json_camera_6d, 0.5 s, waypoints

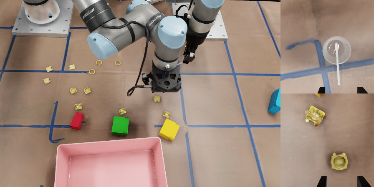R 68 -16 869, -5 49 87, -100 0 -6, 36. L 184 -144 921, -8 49 87, 16 -85 49, 36. Camera 804, 6 -49 -87
{"right": {"position": [0.068, -0.016, 0.869], "rotation": [0.027, 0.874, -0.486, -0.998, -0.003, -0.061], "gripper": 0.036}, "left": {"position": [0.184, -0.144, 0.921], "rotation": [-0.983, -0.181, 0.008, 0.162, -0.855, 0.493], "gripper": 0.036}}

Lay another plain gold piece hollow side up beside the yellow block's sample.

{"right": {"position": [-0.112, 0.010, 0.839], "rotation": [-0.347, 0.808, -0.476, -0.936, -0.327, 0.127], "gripper": 0.036}, "left": {"position": [0.184, -0.144, 0.921], "rotation": [-0.983, -0.181, 0.008, 0.161, -0.855, 0.493], "gripper": 0.036}}
